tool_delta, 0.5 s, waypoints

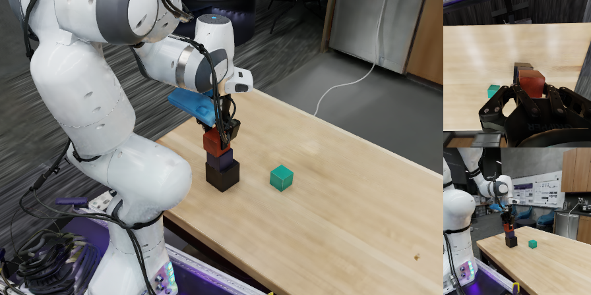R -13 823 1000, 0 100 0, -73 0 68, 51. Camera 969, 0 64 76, 100 0 0

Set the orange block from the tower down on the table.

R474544472500500500460
